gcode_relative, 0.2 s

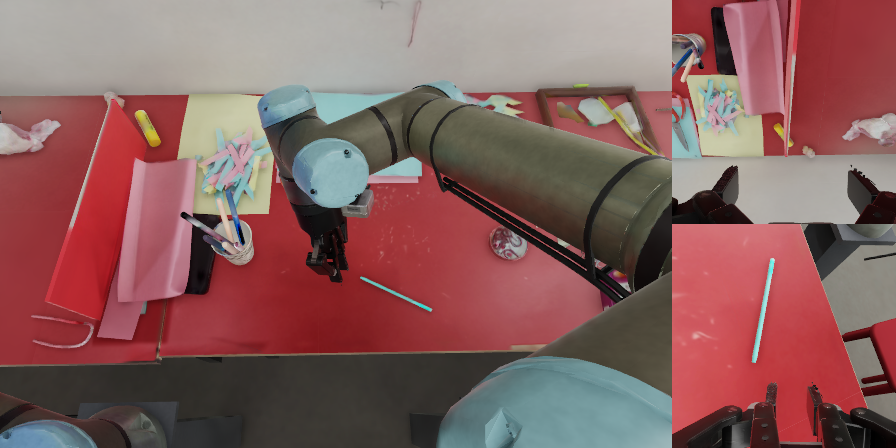R 287 -34 65, -46 -22 -86, -87 31 38, 27. L 372 380 406, 45 1 -89, 1 100 1, 87. Camera 70 -22 754, 41 -1 -91, -2 -100 1

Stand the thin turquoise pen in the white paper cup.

T1 G91 G1 X-3.2 Y-27.7 Z-8.8 A-8.8 B-6.3 C-1.2 S26.3
T2 G91 G1 X0.0 Y0.0 Z0.0 A0.0 B0.0 C0.0 S87.4
